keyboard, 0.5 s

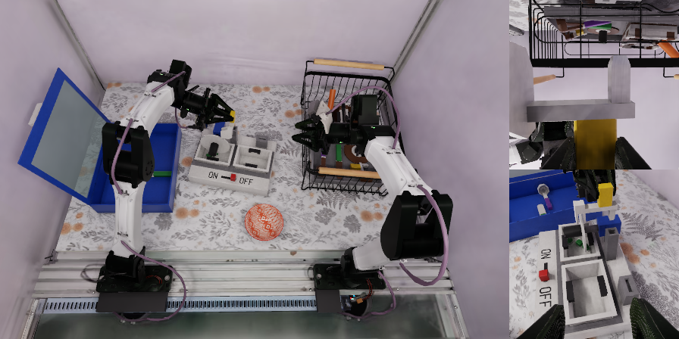R 152 689 517, -85 42 32, 36 1 93, 37. L -48 728 606, 94 34 -8, 9 0 100, 22. Camera 937, 3 87 50, 100 -4 0

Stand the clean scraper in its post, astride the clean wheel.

L> f8 x12
